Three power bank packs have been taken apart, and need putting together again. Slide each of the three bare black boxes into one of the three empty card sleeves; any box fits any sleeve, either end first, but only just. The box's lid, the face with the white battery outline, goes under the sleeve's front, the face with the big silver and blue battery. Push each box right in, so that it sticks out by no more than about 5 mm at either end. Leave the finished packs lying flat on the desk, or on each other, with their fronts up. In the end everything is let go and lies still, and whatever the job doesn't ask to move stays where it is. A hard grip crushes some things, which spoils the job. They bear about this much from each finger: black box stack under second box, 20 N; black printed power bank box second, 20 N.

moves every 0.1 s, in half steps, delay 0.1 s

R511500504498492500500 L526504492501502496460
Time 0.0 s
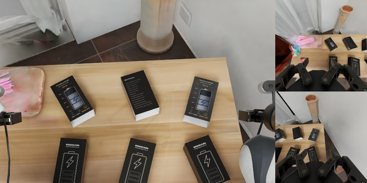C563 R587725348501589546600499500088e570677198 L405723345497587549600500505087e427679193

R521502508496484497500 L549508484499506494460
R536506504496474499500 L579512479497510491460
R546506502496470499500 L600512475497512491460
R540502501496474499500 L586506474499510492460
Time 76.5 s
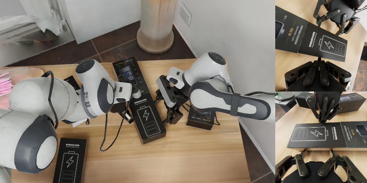C563 R519817385447582479466502594087e628716319 L494812377539591484554464424000e432670310

R435498501497508508500 L534492540505504495500
R436498497497508508500 L537492535505504493500
R438496493497506508500 L540492529503502492500
R441496490497506508500 L540492525503502494500
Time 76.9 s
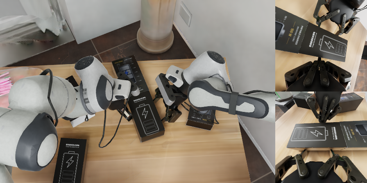C563 R518817387446582479467502594087e627717320 L493812379539591483552463423000e432671311

R441496488497506508500 L543492524505502495500
R441496488497506508500 L543492522505502495500
R441496488497504508500 L543492522505500495500
R441496488497504508500 L543492522505500495500
R441496488497504508500 L543492522505500495500
R444496484495500507500 L545490522503496494500
R446496482495498507500 L547490522501494494500
R446496482493496507500 L551490523499492492500
R448498483493496507500 L553490521497488491500
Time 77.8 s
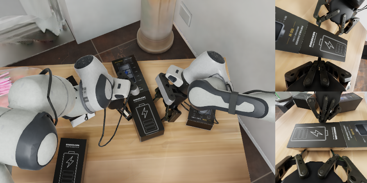C563 R518817387446582479468503595087e627717320 L493812380539590483552463423000e432671311

R445498488493496507500 L548490527499490492500
R443496492495496507500 L545492530501492494500
R443496492497496506500 L544492530501492494500
R442496494497496506500 L543492534501492494500
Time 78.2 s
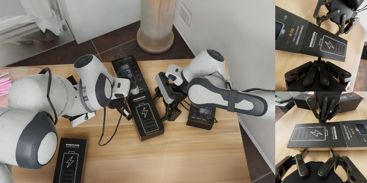C563 R518817388446581477467504594087e626717321 L493813380540590482553462424000e432672312

R442496496497496508500 L541492535503494496500
R439496500497496508500 L540492537503494496500
R439496500497496508500 L540492539503494496500
R442494496497496508500 L541492534503494496500
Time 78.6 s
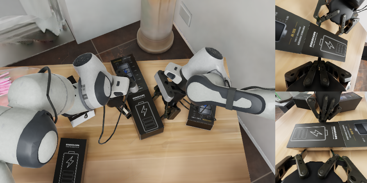C563 R517818390447581477466504594087e625718322 L493813382540590483553462424000e432672312

R443494490497496508500 L542492530503494496500
R444494486497496508500 L545492524503494496500
R446494484497498508500 L545492522503496496500
R446494482497498508500 L545492522503496496500
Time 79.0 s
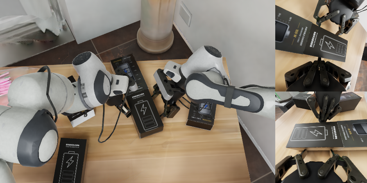C563 R517818391447581477466504594087e624719323 L492813383540590483553462425000e432673313

R446494482497498508500 L545492522503496496500
R446494482497498508500 L545492522503496496500
R446494482497498508500 L545492522503496496500
R473494489500498500500 L521484510502496500500
R501496494501500494500 L498478498502496502500
R522490500501500492500 L488468490502498500500
R541482507502498490500 L477460482503498496500
R547468512504500490500 L470450476
R550454517505500493500 L466444472
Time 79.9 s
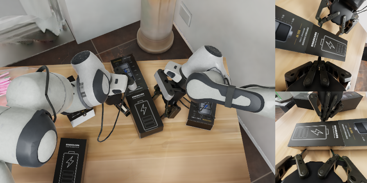C563 R518818391448582475465506594087e624719323 L491811384540590484554462425000e431672312

R539438507503502492500 L475432469500498498500
R529428495503502492500 L487424471498496500500
R518440491508502489460 L493434495504502501500
R513458486513502484460 L495448517510508502500
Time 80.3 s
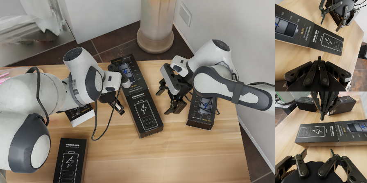C563 R523810393446581476466505594087e627717320 L486804383540590483554462425000e429668308

R507470471513502482460 L494466546514508502500
R505474462514502480460 L494478570518510503500
R504480464513504482460 L496486570516508501500
R507482461514504480460 L498490583518510499500
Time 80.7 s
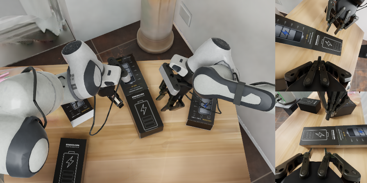C563 R522805390449583478465503594040e627711318 L485799389538591488552468421000e429666306

R508484457516504478466 L500496591520510499500
R508486455516504478482e502430466 L500496595522512502500
R507486450518504479492e500428464 L500498604524512502500
R507488446518504479500 L501498608524512500500
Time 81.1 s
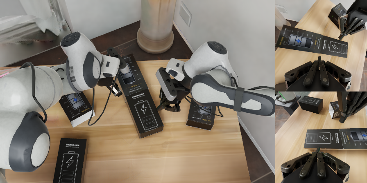C563 R520803385453586481465501593000e628706315 L484797400538592494548475416000e428669309

R507490448518504481500 L502498604524512500500
R508494444518504479500 L502500606524512500500
R508496444518502479500 L501502608524512502500
R509498447518502479500 L504502604524510502500
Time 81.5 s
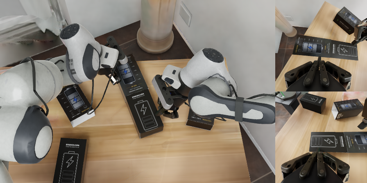C563 R519801378457589485464498593000e629700312 L482796414537593502544484412000e428673314

R510498445518502479500 L504504606524510502500
R510500445518504479500 L505506609524512500500
R511502447518504479500 L506506605524512500500
R512502445518504479500 L506508607524512502500
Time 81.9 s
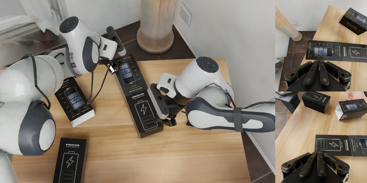C563 R517799371462592489463496593000e628694309 L481796428537592511540494409000e428679319

R512504443518504479500 L505510609526512502500
R512504445518502479500 L506510607524512502500
R512506445518502479500 L508514607524512500500
R512506445518502479500 L508518607526512501500
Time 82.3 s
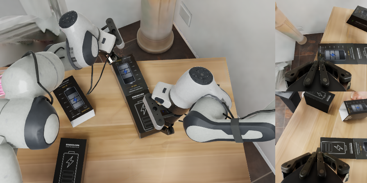C563 R516798364467594494463493592000e625687306 L479797442537591518536504407000e428687325

R510532465515504482500 L512538581520508501500
R509558485511504486500 L515556551514506500500
R500570498505502493500 L523560520508504499500
R487570506502502500500 L526554501506504499500
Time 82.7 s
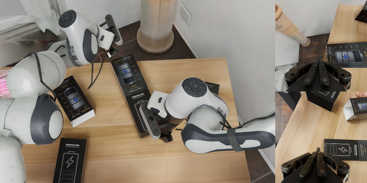C563 R516801359472596497462491592000e622683305 L478802452538589524534511407000e428696330

R483552515502502500500 L533526483505504497500
R486534524502500498500 L536502470
R483518529500500498500 L535488463
R480510533 L530484458
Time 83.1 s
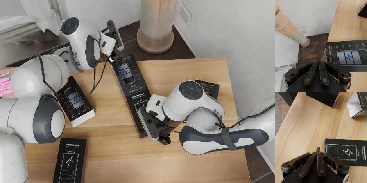C563 R515808360473596496461493592000e618684310 L480809451538589525534511406000e428699331

R479508539 L525484452
R478510545e492534535 L523484447
R472510556e487540542 L525484439
R468510567 L526486431500500498500
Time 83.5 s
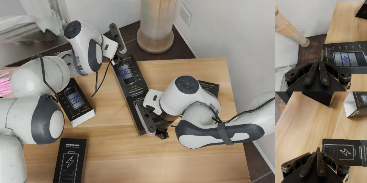C563 R513808366474596497462492592000e616686313 L482809448538589525533512406000e428696330

R463512575 L529486426
R463512573 L529486426
R468512555 L524486435
R471510548 L521486441
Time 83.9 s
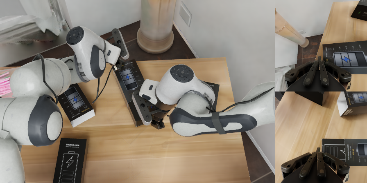C563 R510808376474596497462493592000e614691318 L484808442538589526532513406000e429692328

R474506542 L518488446
R479504539 L519488450
R481502537 L518490452
R482502533 L518490454498500498500
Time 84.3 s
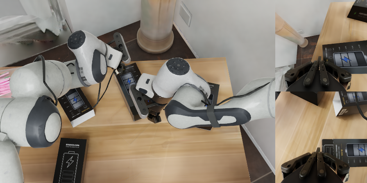C563 R507809381473596496462493592000e612695322 L486808437538589525532513406000e429689326

R483502529 L518490456
R483502527 L515490460
R486502524502500502500 L515492460496500497500
R486502522 L515496460
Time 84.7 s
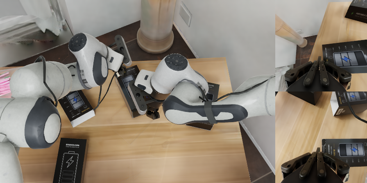C563 R506809384473596496462493592000e611696324 L487809435538589524532512406000e429688325

R489502518 L515496462
R489502514 L514494466
R488502512 L513492470
R488500512 L513490470
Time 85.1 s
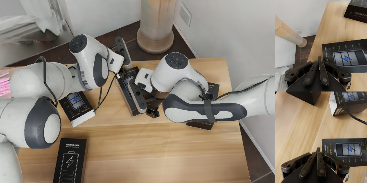C563 R506809386472596496462493592000e611697324 L487809433538589524531512406000e429688325

R490500512 L513490472
R490498512 L513492472
R491498515 L513494474
R493494517 L514498476
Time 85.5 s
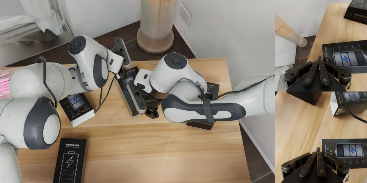C563 R505810385473596495461494592000e610698325 L487808433539589525533512406000e429686324

R495494519 L516502478494504499500
R497492520506502501500 L516506478494504499500
R497492520506502501500 L516508480494504499500
R497492520506502501500 L516508480494504499500
R508482510510504500500 L513512504496502501500
R523474498514506498500 L509518528495500503500
R525460482511506498500 L504504537
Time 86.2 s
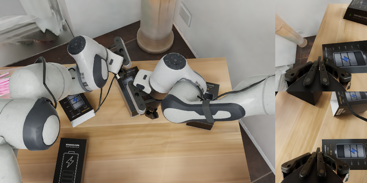C563 R505810384473596495461494592000e610697324 L487807432539589525533512406000e429686324

R530448467509506497500 L500490547
R536428458507502495500 L494458548
R541416450503500492500 L485432548
R536432445500504490500 L474436520498500502540
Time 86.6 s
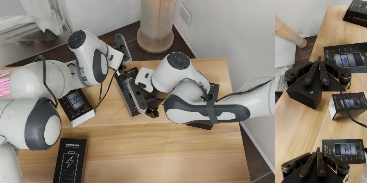C563 R505803384470595497462491592000e613695322 L487804434539589523532510406000e429685324

R532452445498506489500 L465444492496502497540
R519472440497508491500 L450460463494504497540
R507482434495508493500 L437474440492506497540
R504488440497508493500 L443482443494506499540
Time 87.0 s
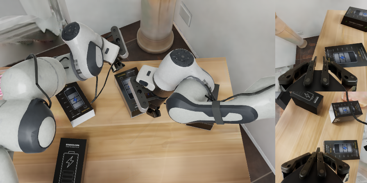C563 R505795380469595496463492593000e615690317 L484796433541589521530509405033e427681320

R498490439497508493500 L442484437494508499540
R494492440497510495500 L444482435496508499535
R491492437497512495500 L441480429494508499522
R499494447499510496500 L452482447496506499510
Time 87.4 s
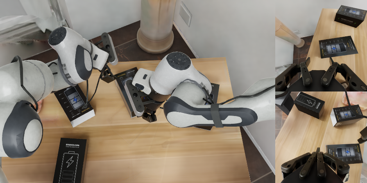C563 R501793374468595494465494594000e615689316 L476795423542589517526506404082e422674315

R495496446499510496500e494468479 L449480444496506499500
R491500446497510495500 L449480442496508499500
R484500440497510495500 L445480433496508497500
R489502449497508495500 L454482451496506497500
